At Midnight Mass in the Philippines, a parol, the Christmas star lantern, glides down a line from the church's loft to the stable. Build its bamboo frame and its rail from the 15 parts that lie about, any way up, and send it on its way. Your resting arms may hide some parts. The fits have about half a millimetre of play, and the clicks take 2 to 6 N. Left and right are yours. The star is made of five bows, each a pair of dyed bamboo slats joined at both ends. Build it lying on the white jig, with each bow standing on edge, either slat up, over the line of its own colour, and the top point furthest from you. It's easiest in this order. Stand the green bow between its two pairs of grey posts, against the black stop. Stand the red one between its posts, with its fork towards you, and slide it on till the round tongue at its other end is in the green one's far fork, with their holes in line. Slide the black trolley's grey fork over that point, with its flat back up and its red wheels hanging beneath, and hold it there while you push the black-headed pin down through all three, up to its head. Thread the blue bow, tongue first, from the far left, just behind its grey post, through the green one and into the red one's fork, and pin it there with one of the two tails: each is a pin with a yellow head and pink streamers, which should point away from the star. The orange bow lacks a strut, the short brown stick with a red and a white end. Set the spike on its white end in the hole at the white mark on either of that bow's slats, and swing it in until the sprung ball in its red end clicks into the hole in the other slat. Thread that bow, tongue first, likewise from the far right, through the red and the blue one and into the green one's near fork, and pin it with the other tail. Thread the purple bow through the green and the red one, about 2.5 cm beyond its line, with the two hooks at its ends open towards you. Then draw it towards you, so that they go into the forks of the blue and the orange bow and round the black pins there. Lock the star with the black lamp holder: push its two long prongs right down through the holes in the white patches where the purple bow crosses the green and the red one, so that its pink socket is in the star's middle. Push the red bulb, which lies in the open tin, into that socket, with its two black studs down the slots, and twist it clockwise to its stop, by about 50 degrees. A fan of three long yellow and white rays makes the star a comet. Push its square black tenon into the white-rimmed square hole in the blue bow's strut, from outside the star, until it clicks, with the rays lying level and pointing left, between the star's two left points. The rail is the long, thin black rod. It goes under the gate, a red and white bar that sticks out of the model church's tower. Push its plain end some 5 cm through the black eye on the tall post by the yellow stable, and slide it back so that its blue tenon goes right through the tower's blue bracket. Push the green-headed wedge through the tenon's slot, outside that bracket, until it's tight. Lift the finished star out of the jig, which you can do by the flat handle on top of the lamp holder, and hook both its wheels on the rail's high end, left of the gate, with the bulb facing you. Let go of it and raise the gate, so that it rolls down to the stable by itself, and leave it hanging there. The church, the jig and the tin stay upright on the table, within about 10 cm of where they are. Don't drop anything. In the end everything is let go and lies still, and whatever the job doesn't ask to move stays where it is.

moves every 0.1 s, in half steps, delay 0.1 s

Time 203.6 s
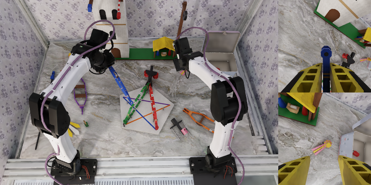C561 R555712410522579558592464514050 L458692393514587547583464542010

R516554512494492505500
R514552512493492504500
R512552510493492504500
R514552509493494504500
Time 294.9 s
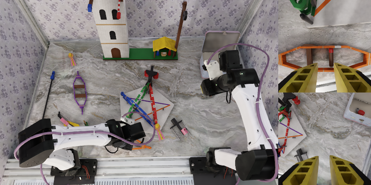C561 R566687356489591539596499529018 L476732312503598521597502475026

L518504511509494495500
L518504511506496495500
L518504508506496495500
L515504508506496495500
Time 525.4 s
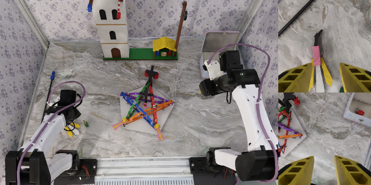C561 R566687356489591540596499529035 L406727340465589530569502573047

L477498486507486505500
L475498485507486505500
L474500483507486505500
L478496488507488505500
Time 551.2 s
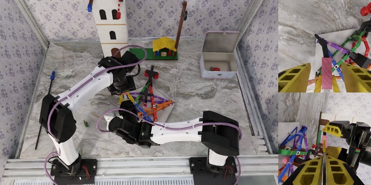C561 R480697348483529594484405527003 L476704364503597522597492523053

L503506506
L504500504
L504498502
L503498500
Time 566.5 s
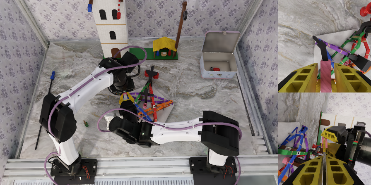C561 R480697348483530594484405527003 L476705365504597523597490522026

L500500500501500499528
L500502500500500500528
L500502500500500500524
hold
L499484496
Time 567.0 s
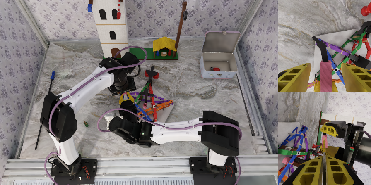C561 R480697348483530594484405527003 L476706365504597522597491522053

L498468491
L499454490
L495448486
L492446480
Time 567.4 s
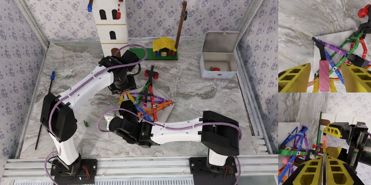C561 R480697348483530594484405527003 L477702366505597524597490522053

L490446477
L488458478
L490472480
L491482481
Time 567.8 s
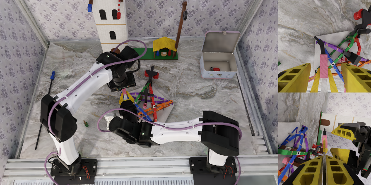C561 R480697348483530594484405527003 L476698365504597523597491522053

L494482484
L495482486
L496482487
L498482489
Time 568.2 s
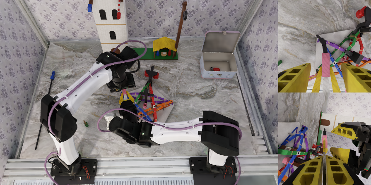C561 R480697348483530594484405527003 L475698364503598522597492522053

L500482492503498494500
L500482494503498494500
L502490496
L503500497
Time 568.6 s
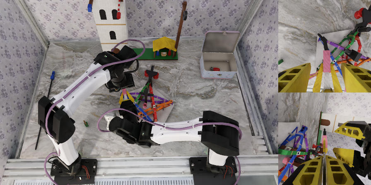C561 R480697348483530594484405527003 L475695363505597524597490522053

L503506497
L503506497
L503506497
L503506497
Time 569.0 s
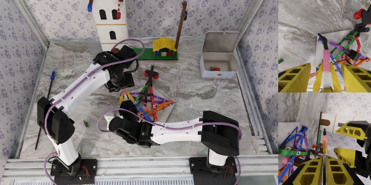C561 R480697348483530594484405527003 L475695363505597524597490523053

L501506499
L501506499
L501506499
L501506499
L501506499
L503504500
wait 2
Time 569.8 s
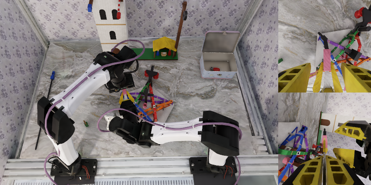C561 R480697348483530594484405527003 L475695363505597523597490523053

hold
L505514512501502499481
L509524522503502497481
L510528526503504497489
L511528530504502496500
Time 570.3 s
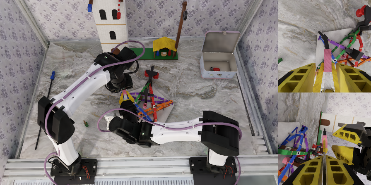C561 R480697348483530594484405527003 L475697363505597522597490523035

L509530530
L506534527
L506528524
L503526524
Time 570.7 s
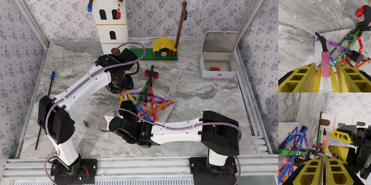C561 R480697348483530594484405527003 L476700364506597523597489523035

L502526523501502501500
L499530520
L498532521
L496528520
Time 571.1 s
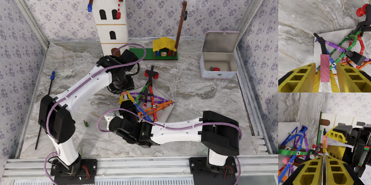C561 R480697348483530594484405527003 L476702364506597522597489523035

L498520521
L501514521
L501512521
L499512520
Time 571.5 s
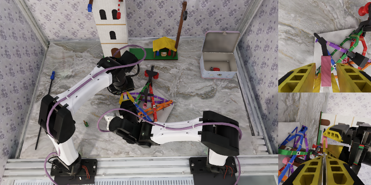C561 R480697348483530594484405527003 L476703364506597522597489523035

L499512520
L499510517
L500506511
L500500506
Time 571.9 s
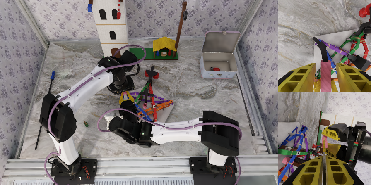C561 R480697348483530594484405527003 L476705366506597522597489522035

hold
hold
hold
hold
L497498503500500503465
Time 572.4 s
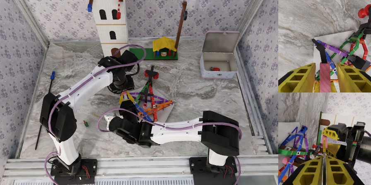C561 R480697348483530594484405527003 L476705366506597523597489522035

L496498504499500501465
L496498504499498501485
L497498503499500501485
L497498503499500501485
L497498503
L497498503
L497498503
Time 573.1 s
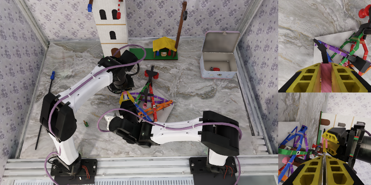C561 R480697348483529594483405527003 L476705366506597523597489522016

L497498503
L497498503
L497498503
L497498503
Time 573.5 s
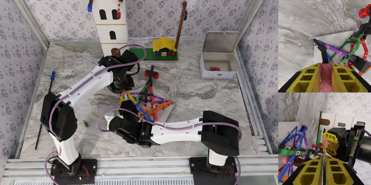C561 R481697348483529594484405527003 L476705366505597522597490522016

hold
hold
hold
R500500497497500500514
R500500497497500500513
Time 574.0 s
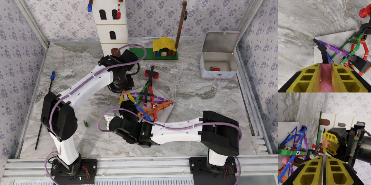C561 R480697348483529594484405527005 L476705366505597522597490522016

R502500496499500499510
R504502496 L509498495
R511498482 L512498492
R514494468 L510498493
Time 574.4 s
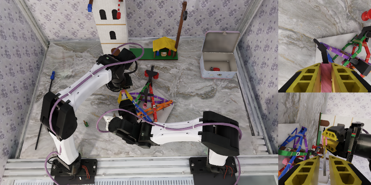C561 R479697347482529594484405527015 L474705368505598522597490523016

R519488458 L510498493
R524482461 L506498495
R528480471501508499500 L503498497
R531484480500508497500
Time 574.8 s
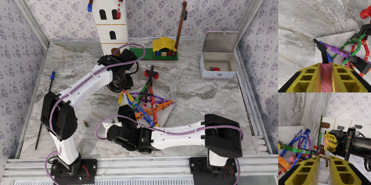C561 R479695340479530593484405527015 L475705367505598522597490522016

R530488486502508496500
R527488488502508496500
R526486487502508496500
R525486488502508496500
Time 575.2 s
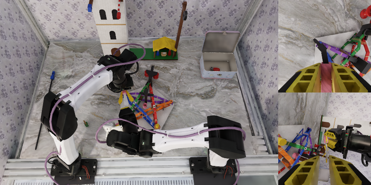C561 R480695336480530593484405528015 L475705367505598522597490522016

R526486490502508496500
R526488495502506496500
R525488501502506496500
R522488504502506496500
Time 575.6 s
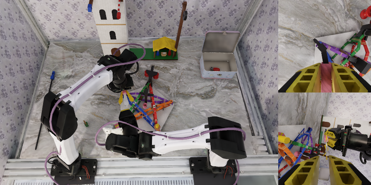C561 R480694334480531593485405528015 L475705367505597522597490522016

R522492504503506494500
R521492505503506494500
R520492504503506494500
R517492504503504497500
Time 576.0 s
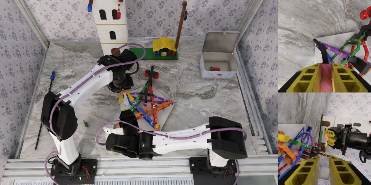C561 R481694335482531593484405528015 L475705367505597522597490522016

R511494503
R507496502
R504502502
R503506503
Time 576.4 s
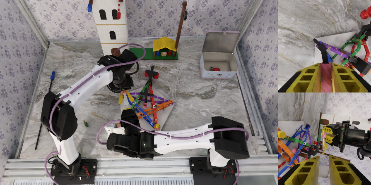C561 R483692335483530594485405527015 L475705367505597522597490522016

R501506501
R501506501
R500506500
R501506501
R500506500
R500506500
R500506500
R500506500
R500504500
hold
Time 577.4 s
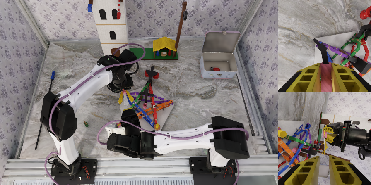C561 R483693335483530594484405527015 L475705367505597522597490522016

hold
hold
R497500500500500500485 L489498497499516501490
R497500500500500500485 L479498495496530501490
L471496492494544500490
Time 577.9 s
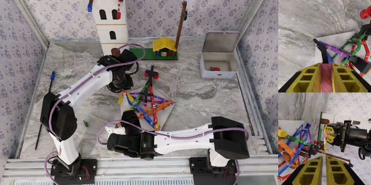C561 R483693335483530594484405527000 L475705366505597522598491518016

L469494490493552495490
L468494489492558494490
L472494485493560493490
L480496481495564491490
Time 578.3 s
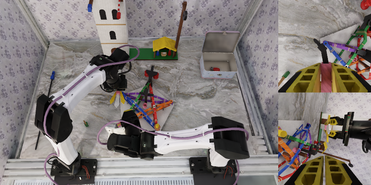C561 R483693335483530594484405527000 L469704366509598519600491496015

L483500478495564491490
L490502480496564490490
L495504480498564489490
L502510479499564487490
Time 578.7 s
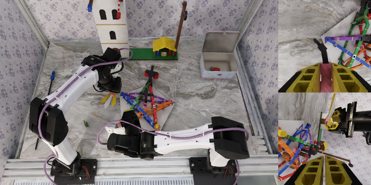C561 R483693335483530594484405527000 L465704363515598515595490470015

L506510480501562486490
L512512484505562485490
L515512486506562483490
R497470503493498498500 L516510488506556483490
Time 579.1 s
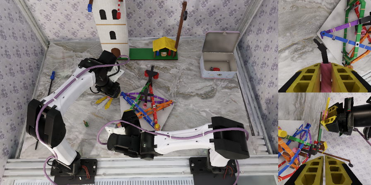C561 R483693335483530594484405527000 L464707360521597510583488445015

R497442508486498499500 L516506491508550482490
R497418511479496498500 L517506492508544482490
R508440509480496496500 L514502495505534485490
R531446507479496492500 L516500496505532485490
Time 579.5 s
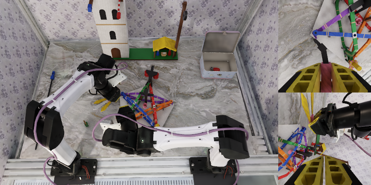C561 R479681336480533592487406531000 L465709358526596508570487429015

R545446502476496489500 L514502495506532483490
R549426503472496493500 L513506491506536483490
R545436502478498496500 L512502492505530485490
R559452505468502497500 L514502492506536483490
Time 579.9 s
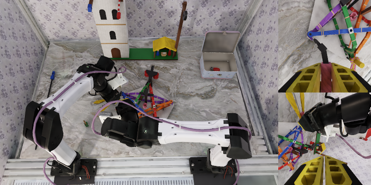C561 R481671337479541589485409539000 L465711356529596507559488420015

R572470510458504495500 L516506491509542481490
R567500525448508499500 L515510484511550479490
R558530531442512502500 L516510482514554479490
R544566530440514503500 L518508484515556478490
